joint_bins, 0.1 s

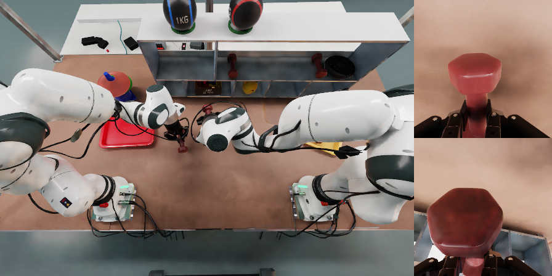R joints 77 17 -13 -121 -68 142 -75, 362 15 191, 68 8 -72, -22 97 -11, 27. L joints -40 8 -7 -144 -28 144 -35, 259 176 82, -27 -17 -95, 23 -97 11, 27. Camera -46 20 935, 35 1 -94, 0 -100 -1

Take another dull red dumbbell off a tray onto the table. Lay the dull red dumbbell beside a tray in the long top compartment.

123 122 124 125 129 129 123 0 129 133 127 129 126 132 131 0
